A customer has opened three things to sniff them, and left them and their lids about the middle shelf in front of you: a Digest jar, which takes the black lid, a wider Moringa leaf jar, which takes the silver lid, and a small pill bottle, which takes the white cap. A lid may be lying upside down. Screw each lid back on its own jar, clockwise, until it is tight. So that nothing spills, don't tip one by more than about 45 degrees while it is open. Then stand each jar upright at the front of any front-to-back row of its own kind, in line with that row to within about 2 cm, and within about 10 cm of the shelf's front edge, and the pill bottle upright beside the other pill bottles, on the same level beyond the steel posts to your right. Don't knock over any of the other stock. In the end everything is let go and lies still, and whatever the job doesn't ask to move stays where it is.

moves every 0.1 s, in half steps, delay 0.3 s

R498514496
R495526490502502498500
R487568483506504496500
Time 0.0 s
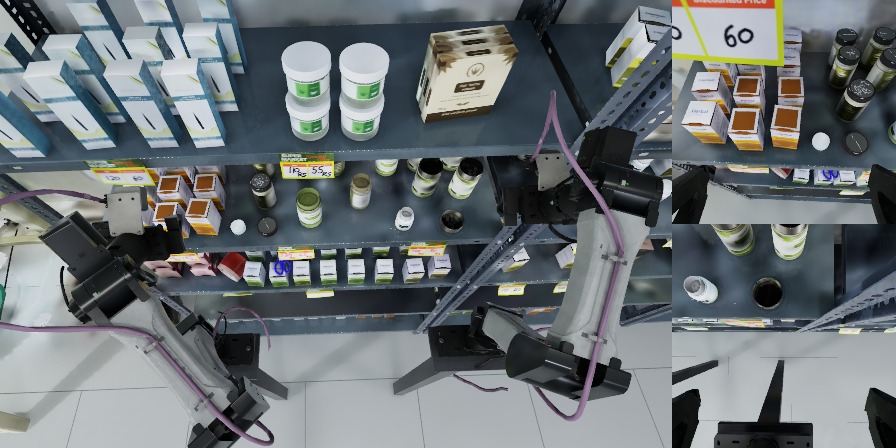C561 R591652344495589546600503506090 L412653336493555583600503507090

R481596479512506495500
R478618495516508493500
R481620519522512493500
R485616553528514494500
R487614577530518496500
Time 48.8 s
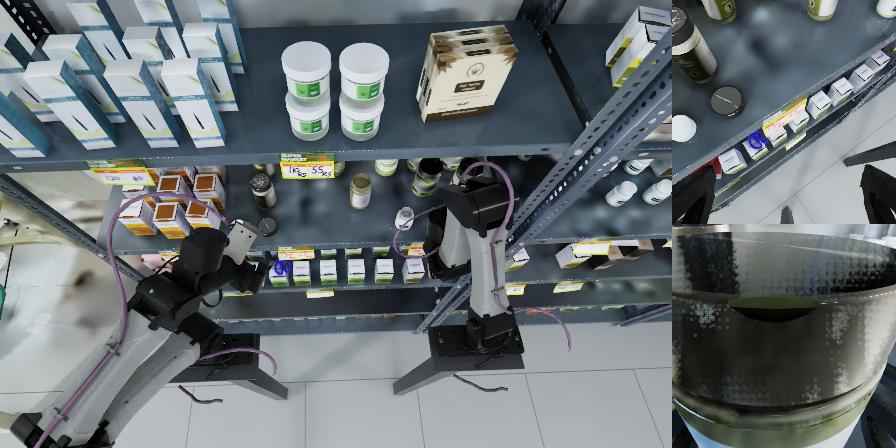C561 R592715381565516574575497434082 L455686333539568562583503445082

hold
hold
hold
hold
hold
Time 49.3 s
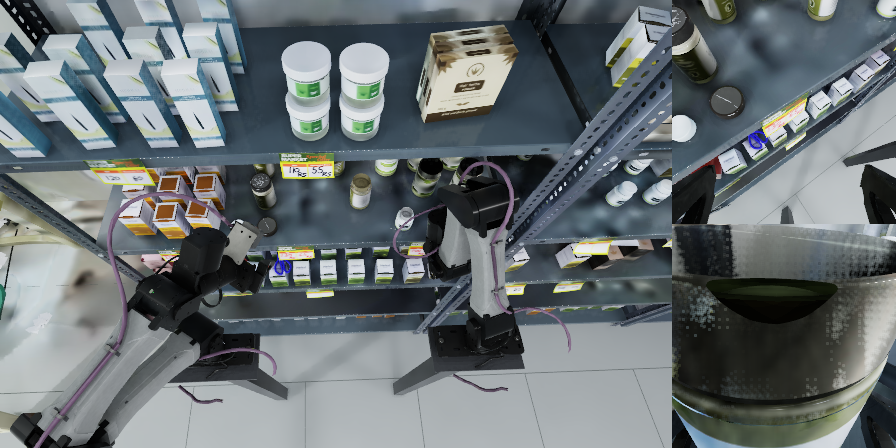C561 R592715381565516574575496434082 L455686333539568562583503445082

R494494498 L500508506496492502500
R490488493 L499514512490484501500
R473476482 L498534534478458501500
R458462471 L499548552470436500500
R439452454504498500500 L499554574472410500500
R434454440 L496548592480392501500
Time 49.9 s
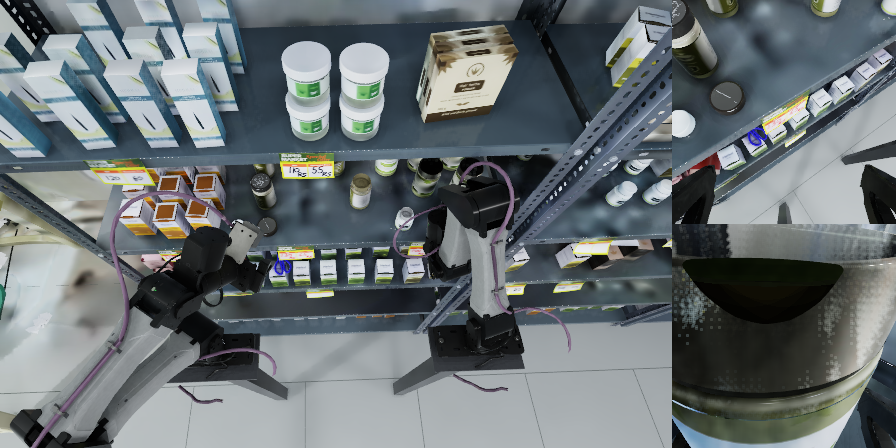C561 R593716380566517573574495433082 L455688333536571561586501448082

R423462425498494498500 L497536606500382502500
R415470416496488498500 L497534614516378503500
R405482418492480494500 L497534612532382506500
R401490424493474490500 L495536610542388509500
R391494447495470488500 L494524590544410509500
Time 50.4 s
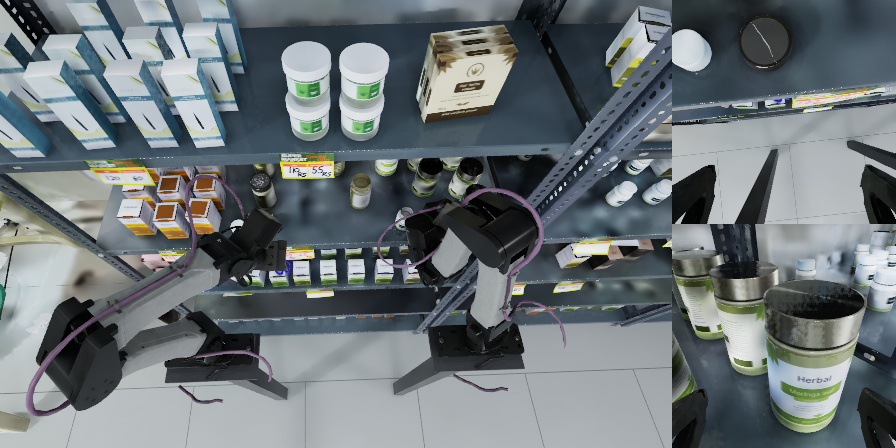C561 R576705372560515579579502439082 L455706343497588547600504498082

R388494461499466488500 L494510568542432509500
R385498487503466490500 L493492542534458506500
R375506506505462490500 L494484524524476506500
R366510534508462493500 L495484514516488507500
R352506553510458501500 L497486508510494507500
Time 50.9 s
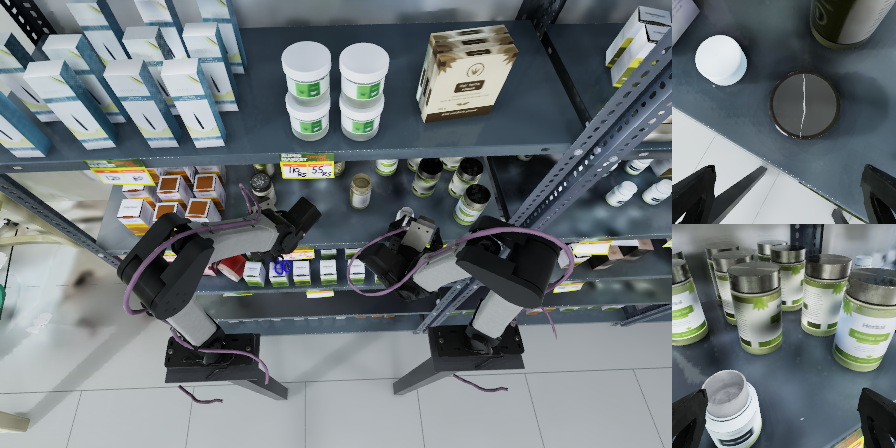C561 R551702361539516591592501460082 L456716359464580547585507553082

R347502568512456507500 L499488508507496508500
R347494574515454511500 L500490506505498508500
R378490562513462511500 L500490506505500508500
R409488548512468507500 L500492504503500510500
R442482528510478507500 L500492504503500510500
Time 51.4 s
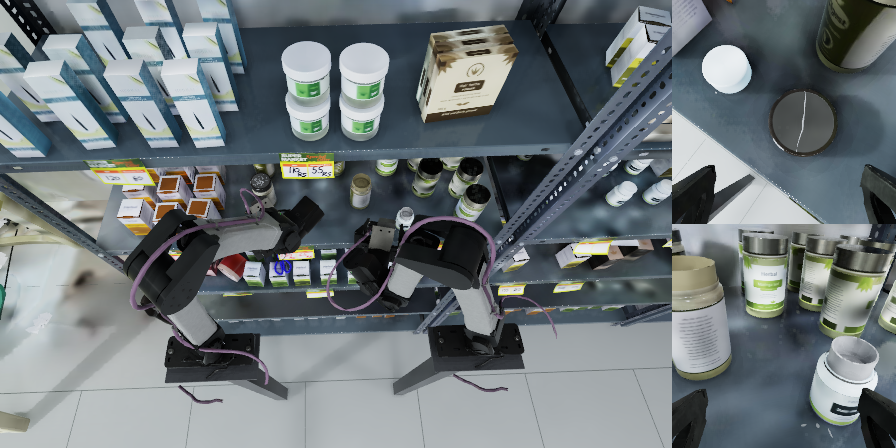C561 R528710367519513597598494482082 L455715361461577550580503559082

R461486514506484504500 L498492504503500510500
R476490506504488502500 L498492504503500510500
R482494503502490502500 L498494504503500510500
R482494503502492502500 L498494504503500510500
R484496503502494502500 L498494504503500510500
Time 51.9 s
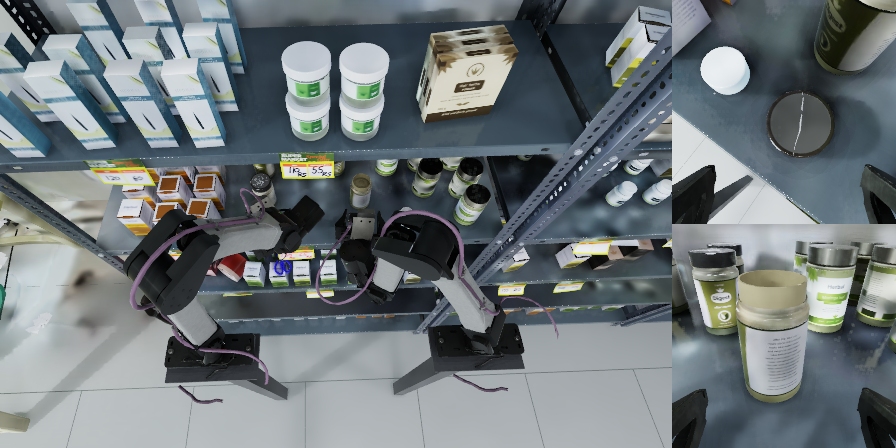C561 R517710374506509599600497494082 L455715361461577550580502560082

R486496503502494502500 L498494502503500510500
R486496503502494502500 L498494504503500510500
R486496503502494502500 L498494502501500508500
R486496503502494502500 L498494502502500506500
R486496503502494502500 L500494502502500506500
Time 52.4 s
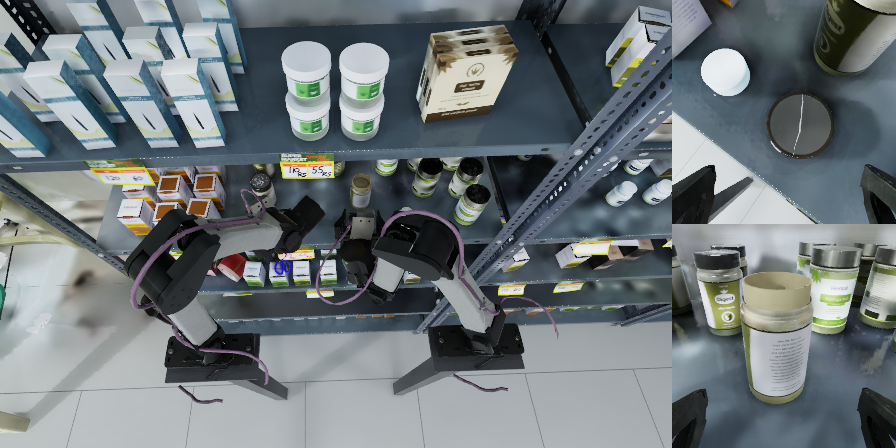C561 R516710375505509599600498495082 L455715361460577550580503560082

R488496503502494500500 L500494502502500506500
R490498501 L500494502502500506500
R494500500 L500494502502500506500
L498496502502500506500
L498496502502500506500
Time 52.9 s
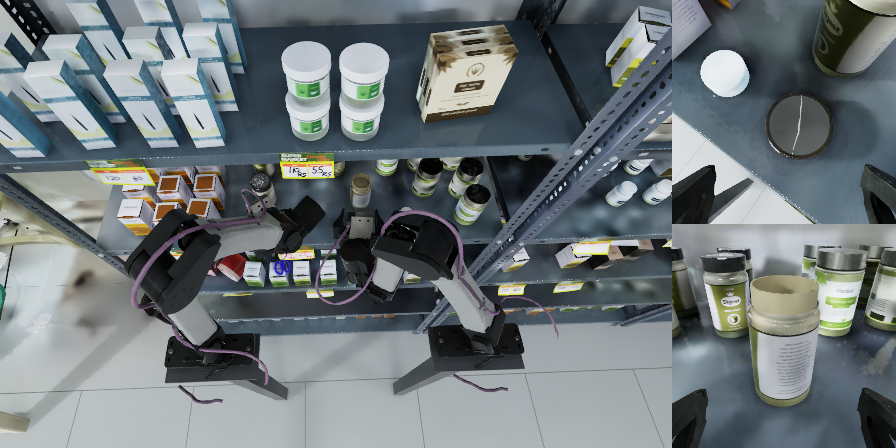C561 R515709375503508600600498497082 L456715361460576551580503560082

L498496502502500506500
L498496502502500506500
L498496502502500506500
L500496502
L500496502
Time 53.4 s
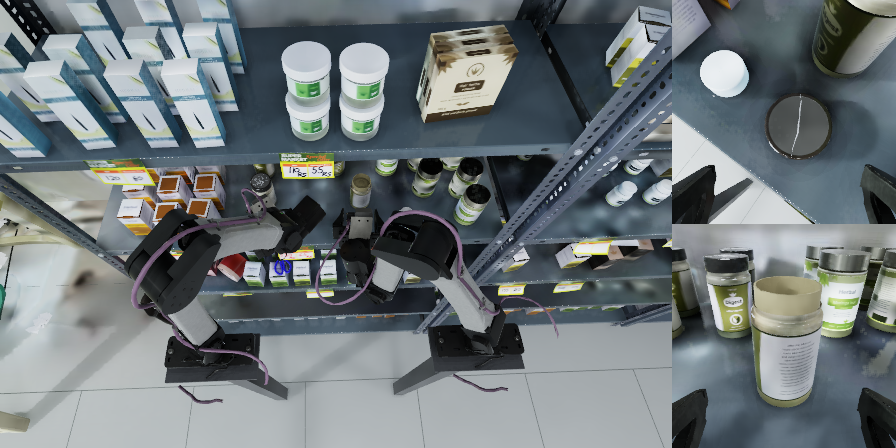C561 R515709375503508600600498497082 L456715361460576551580503560082

hold
hold
hold
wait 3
L498500498
hold
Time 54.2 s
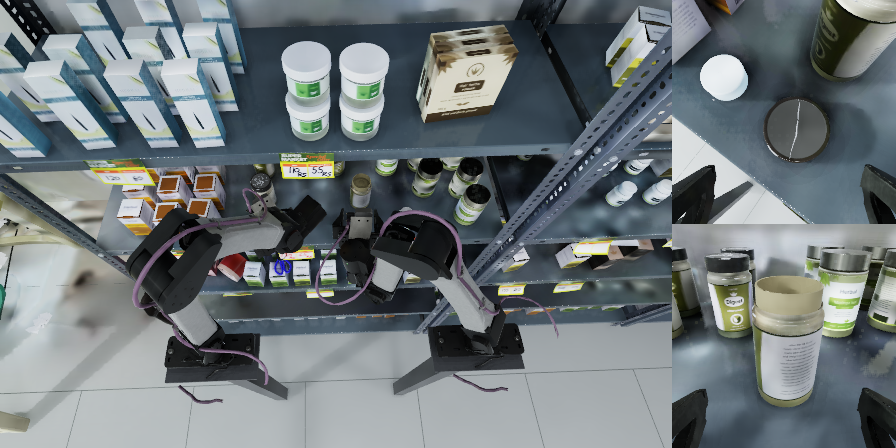C561 R514709375503508600600498498082 L456714362459575552580503560082

hold
hold
hold
R501502508 L498508504
R501504514 L497514512
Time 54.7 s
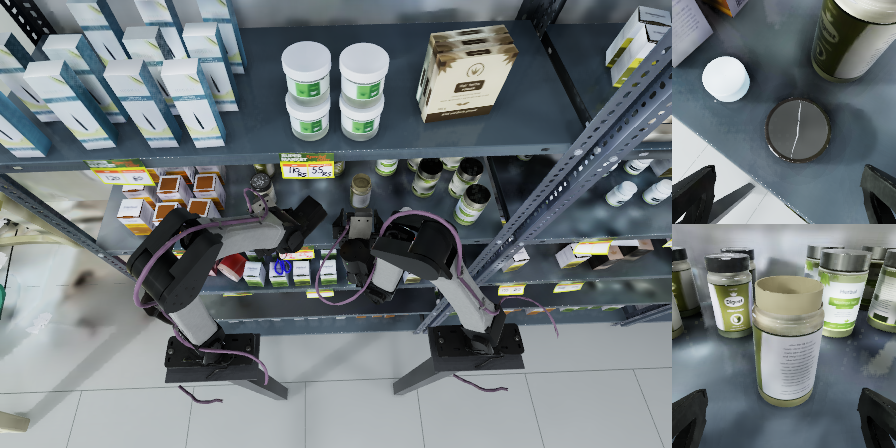C561 R514709375503508600600498498082 L455714362458575552580504560082

R504510534 L490532525
R507514553 L485546539
R508516565 L479552547
R504516564 L477554545
R500514556 L484542533
R497514550 L488532525
R496510538 L497520516500506496500
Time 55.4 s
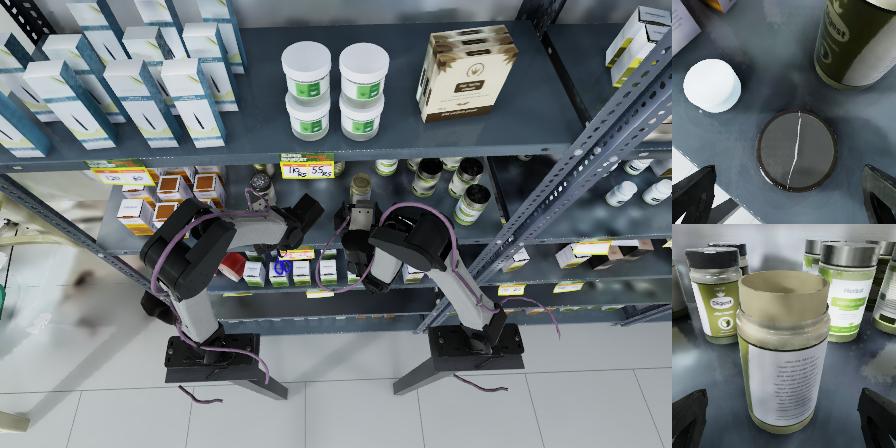C561 R516712384504508600600498496082 L453721367456574550579506561082

R496508528 L497516508
R497504514 L498514500
R500504506 L496514496
L494514496
R502504502 L494514494
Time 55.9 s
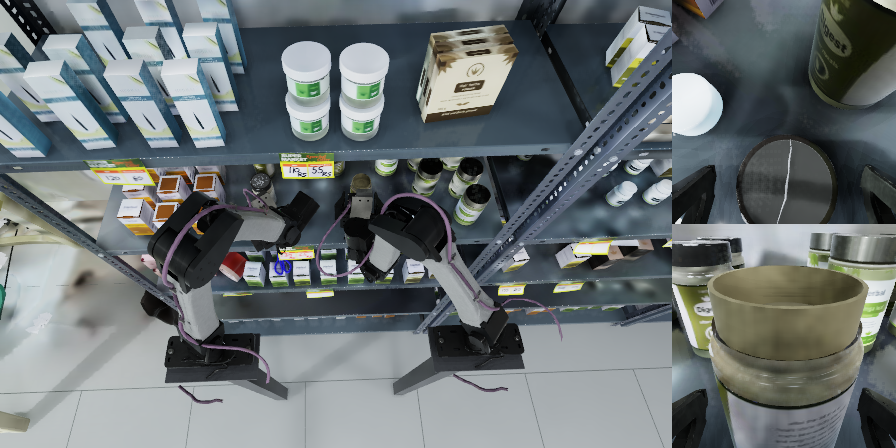C561 R516714392503508600600499497082 L452724371456573552580505560082

R502504502 L494514494
R504504502 L494514494
R504502502 L494514494
R504502502 L494514494
R504502502 L496512496
R504502502 L498508500
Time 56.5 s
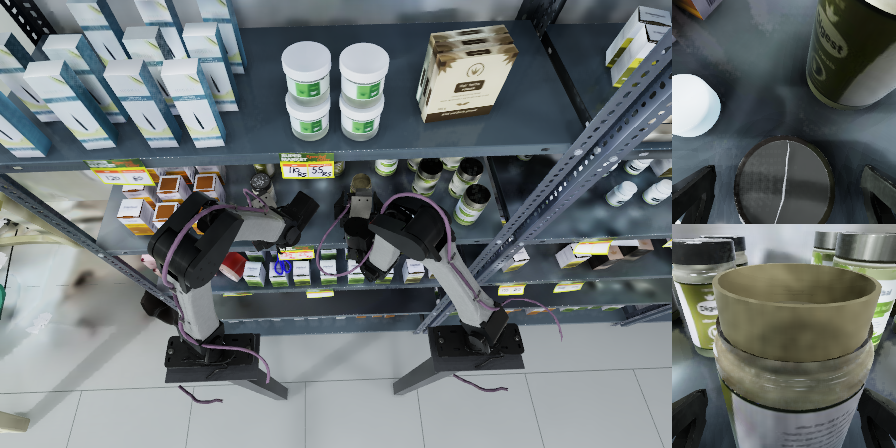C561 R515714392502508600600498498082 L452724371457573553580505560082

R504502502 L502504500
hold
hold
hold
hold
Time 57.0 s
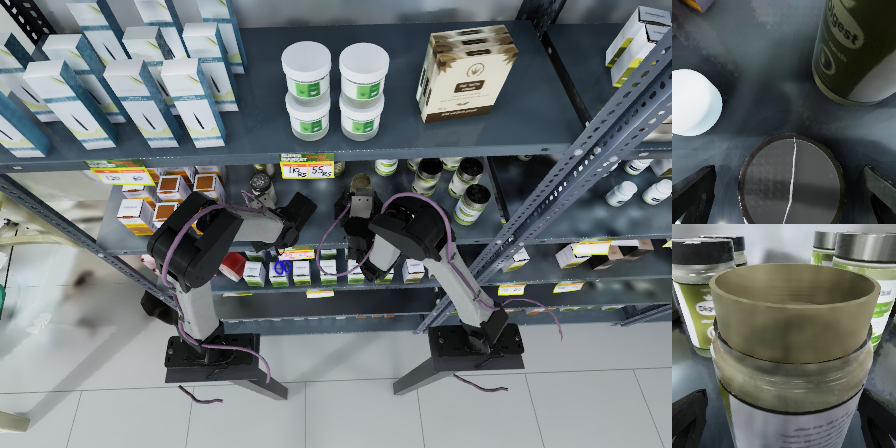C561 R516714393502508600600498498082 L451725371458574552581505559082

hold
R500502498500500500461 L500502498500500500460
R500502498500500500461 L498502498500500500460
R500502500500500500480 L498502498500500500476
R500502500500500500487 L498502498500500500487
R500502500500500500487 L498502498498500500487
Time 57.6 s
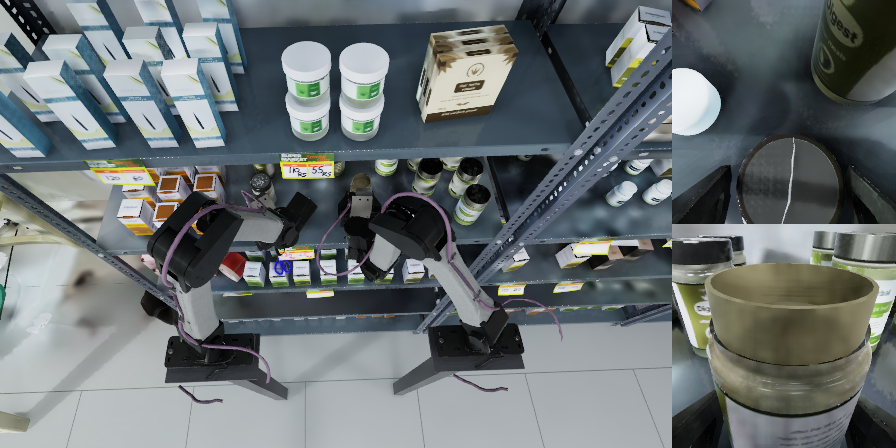C561 R516714393502508600600498498060 L451726371458574552581504559059

R500502498498500500487 L498500498498500502487
R500502498 L500494496
L500486494
R498494496 L513464481496508498490
R499486492 L526440470496518496490
R496470474498494498490 L548414445497546488490
R495454458496486494490 L569400426497570482490
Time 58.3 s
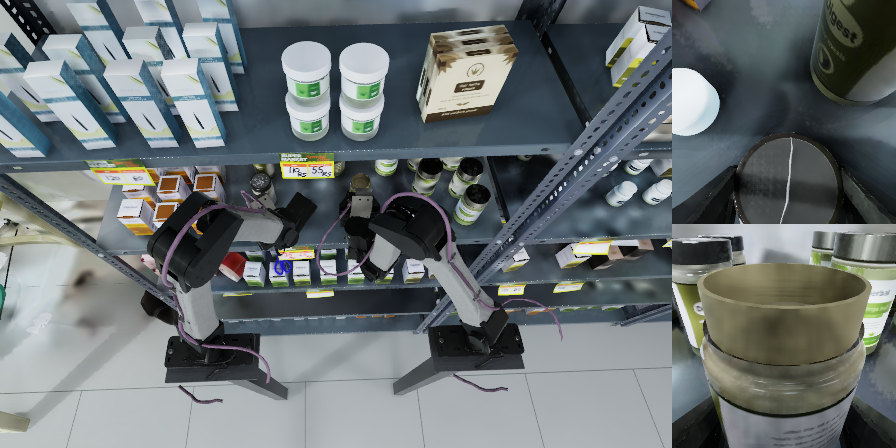C561 R516714393503508600600498498057 L451726370458574552581504559054

R486446431493462486490 L580402411499594482490
R467440414491442481490 L590406410503608484490
R454440401491422479490 L594414408511616489490
R445444394493408480490 L596416406519620489490
R439450388493400480490 L596416406529620492490
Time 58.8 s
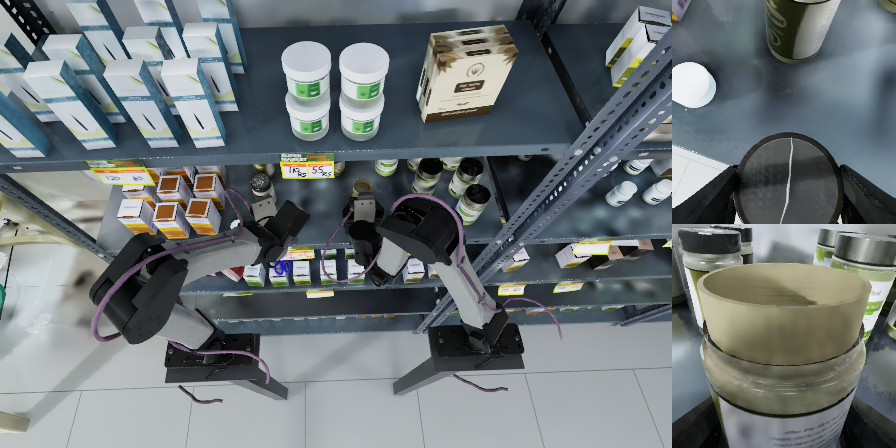C561 R517713386494514599599490507057 L459710358485577562596496528054

R437456382495394480490 L596412406537620490490
R436456378499390484490 L596412410547616491490
R442460374499390486490 L594410412555612487490
R446466370501390490490 L581420429549590487490
R449470364501392492490 L568428444543572487490
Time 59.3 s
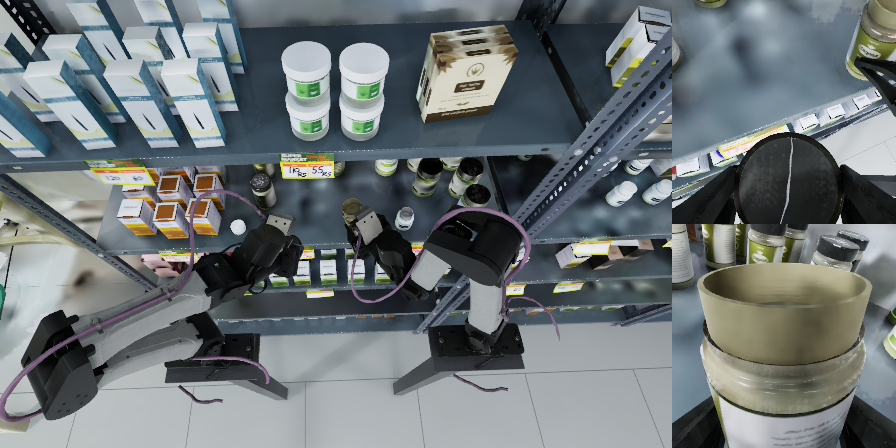C561 R511706365446528580578479559057 L474695340538568563590490457054

R459478383500410496490 L548442467531546486490
R470484400500426500490 L533456482521528487490
R480486435502452502490 L523462489515516487490
R486482461504472504490 L520462493511510487490
R489474479505484508490 L518464495511508487490
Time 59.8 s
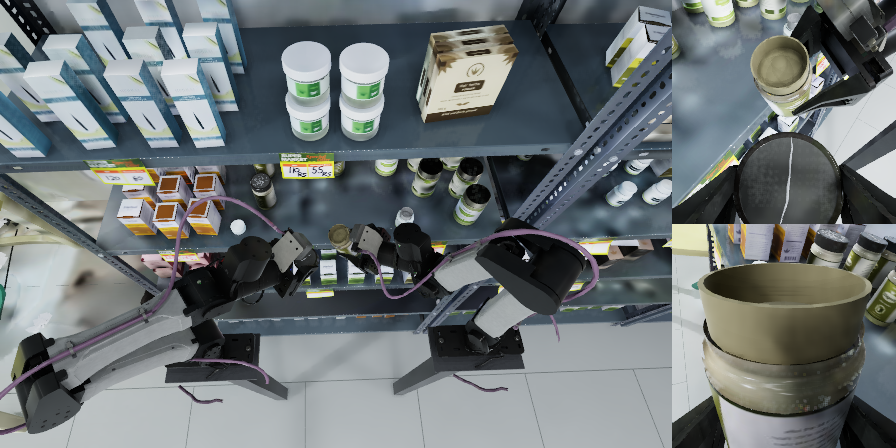C561 R504701346413534537530478593057 L483688330566555551561501421054

R491468489507490508490 L518464497509508487490
R492466494507492510490 L516464497509506487490
R492466496507494510490 L516464497509506487490
R492466497509496511490 L516464499509504487490
R492466499509496511490 L516464499509506487490
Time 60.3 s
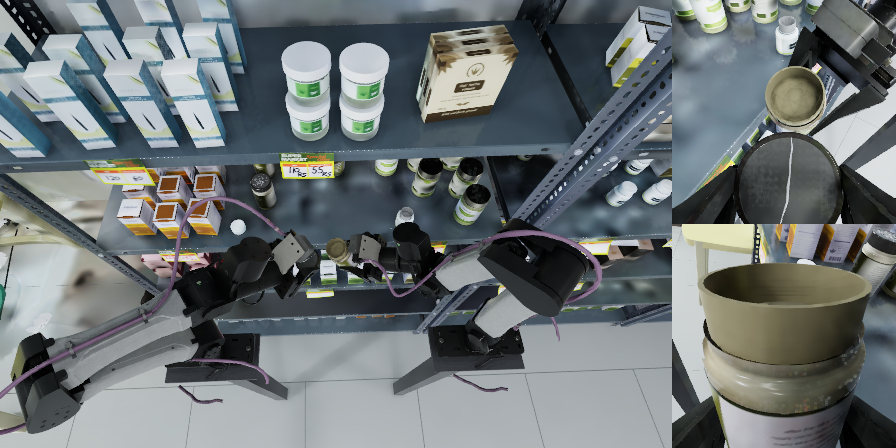C561 R503704340410537523516480597057 L484688330567555550558503419054

R492466499509496511490 L514464499509504487490
R492466499509496511490 L514464499509504487490
R492466499509496511490 L514464499509504487490
R492466499509496511490 L514466499509504487490
R492466499507498510490 L514464499509504487490
R494472500507498508490 L514468499507504486490
R496482500504498506490 L512474499507504488490
R498490500 L510474499505504490490
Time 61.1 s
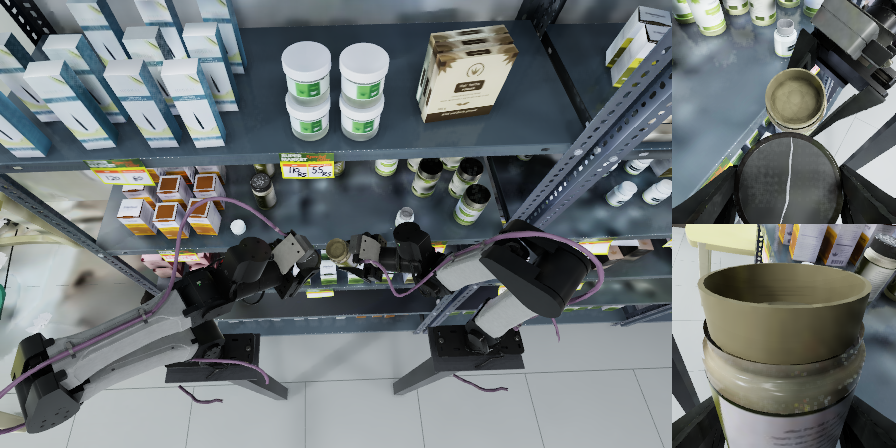C561 R503702339409536522515479597057 L484687330568553550558503419054

R498492500 L510476499505504490490
R498492500 L510476497505504490490
R498492502 L510476499505504490490
R498492502 L508476499505504490490
R498492502 L508476499505502490490
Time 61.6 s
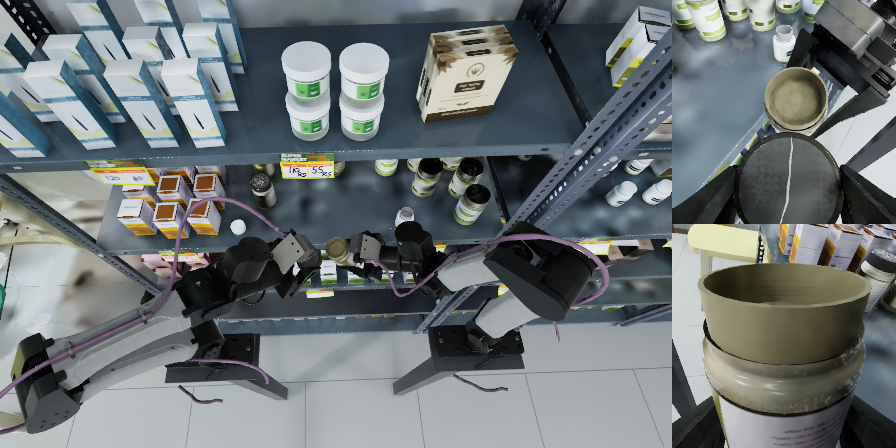C561 R503700339408534521514478597057 L485686330569552550558503418054

R498492502 L508476499504502492490
R498492502 L508478499504502492490
R498492502 L508478501504502492490
R498492502 L508478501504502492490
R498494502 L508478501504502492490
L508478501504502492490
L508478501504502492490
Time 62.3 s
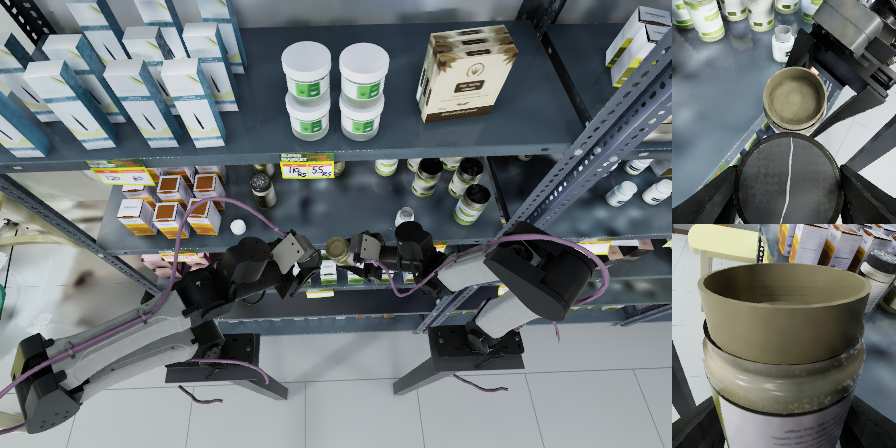C561 R503700339408533521514478596057 L485686330569552550557502418054

L508478501504502492490
L508480499504502492490
L506482498504502494490
L504488498
L502492500
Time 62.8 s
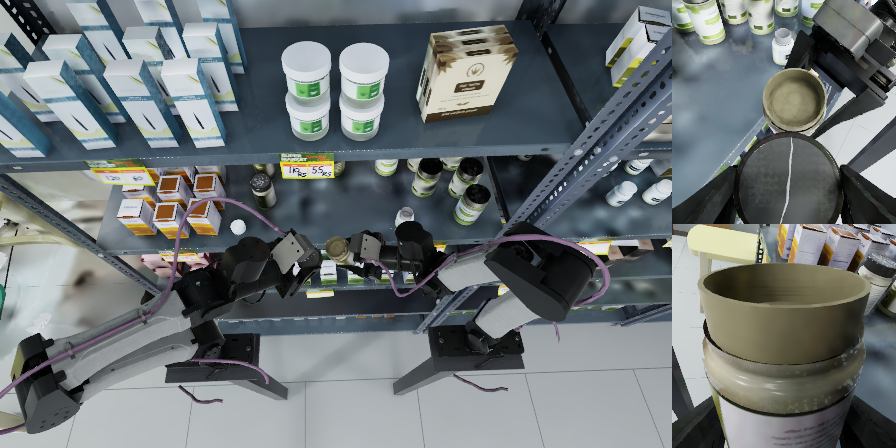C561 R502699339408533522515477596057 L485685330570551550557502418054

L502494500
L502494500
L508494503
L514494507
L531494516502500498490
L545490525504500496490
L556484534506498494490
L562472540509496491490
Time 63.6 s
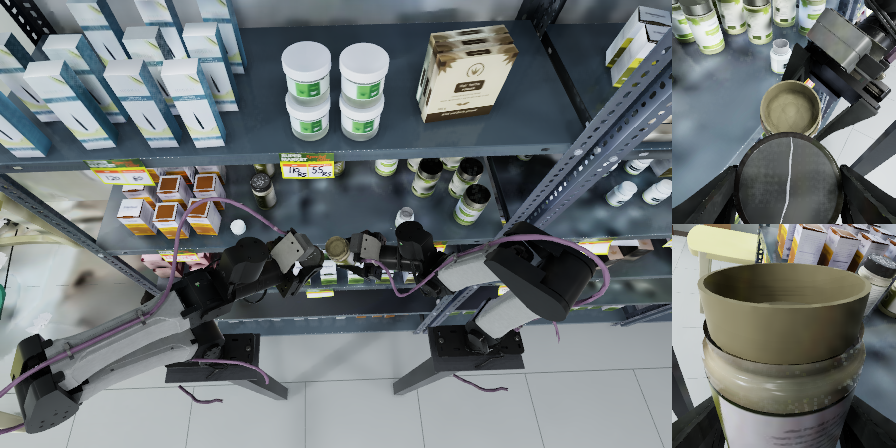C561 R502699339408533522515477596057 L486684330571548551557502418054

L552466537511496489490
L538472530509496491490
L521478521506494492490
L511480515504496494490
L507482510504496496490
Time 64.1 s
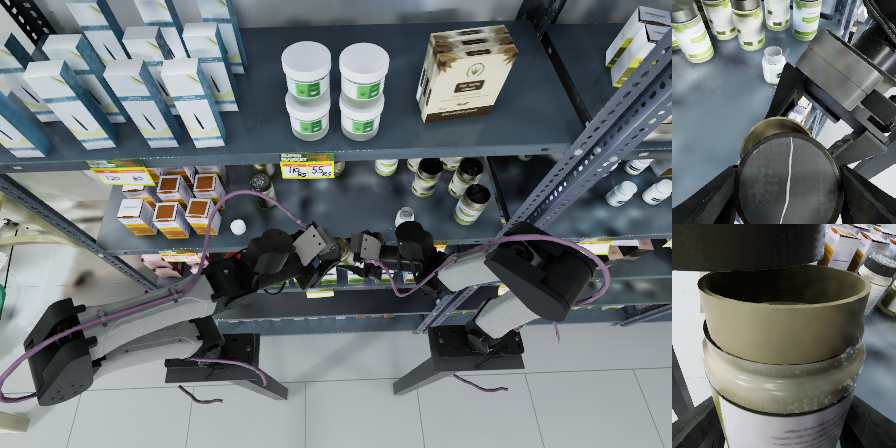C561 R502699339408533522515478596057 L496685334572549549555503416054

L505484510
L503486510
L503488508
L503490508
L503490508
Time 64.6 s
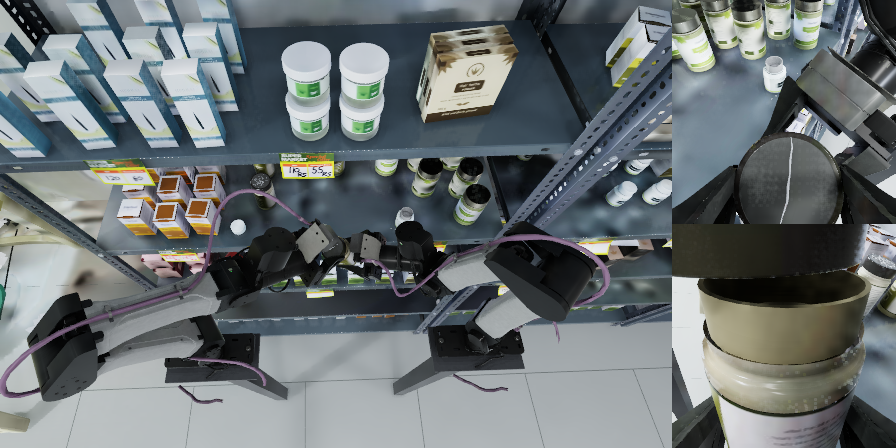C561 R502699339408532522515477596057 L498684336573546550555503417054

L503490508
L501490508
L501490508
L501492508
L502494506
L502494506
L502494506
L502494506
L502494506
L502494504
L500496502
hold
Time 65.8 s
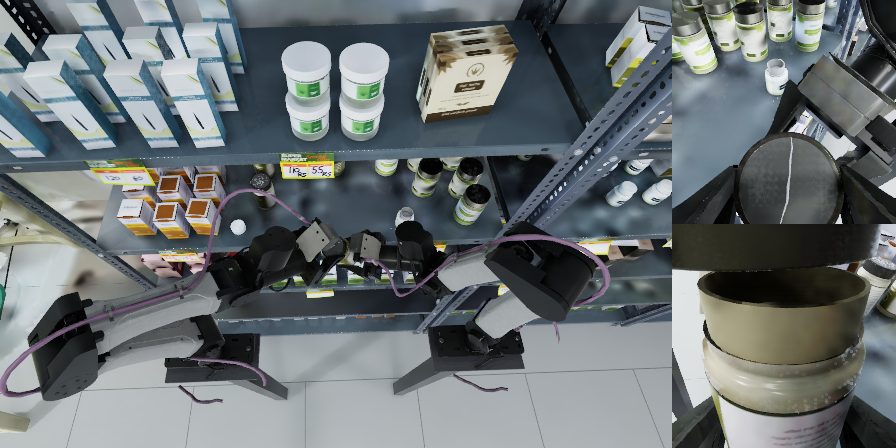C561 R502699339408532522515477596057 L498684336573546551556504417054

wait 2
L500500500
L502502500
L502506502498500502490
L504512504496500504490
L504514504496500506490
L504516504496500506490
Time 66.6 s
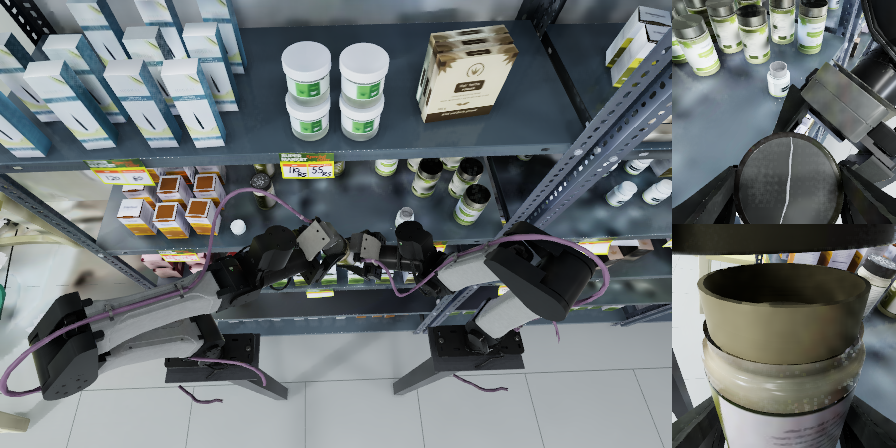C561 R502699339408532522515477596057 L498683337572545552556504418054

L504518504496500506490
L502520502494500506490
L500520502494500506490
R500494500 L498520500496500506490
R498492502 L498518500496500506490
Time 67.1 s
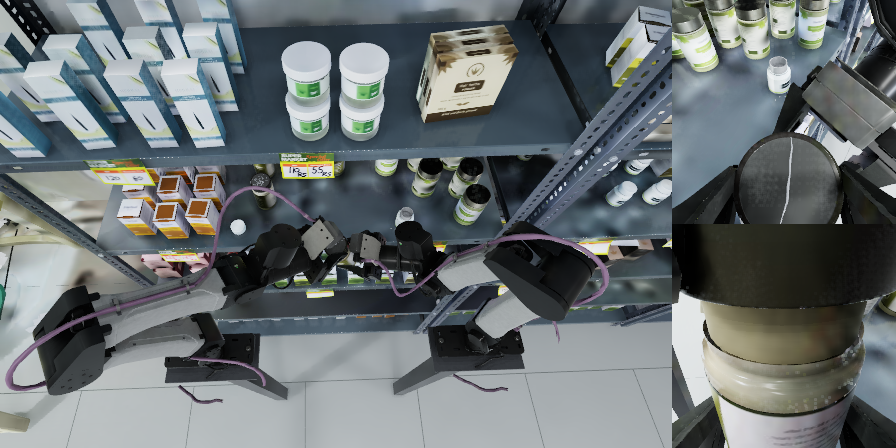C561 R502700339408533521515478596057 L500685338571548551557504418054

R498492502 L496518498496500504490
R498492502 L496516498496500504490
R498492502 L496516498496500504490
R498492502 L496516498496500504490
R498492502 L496516498496500504490
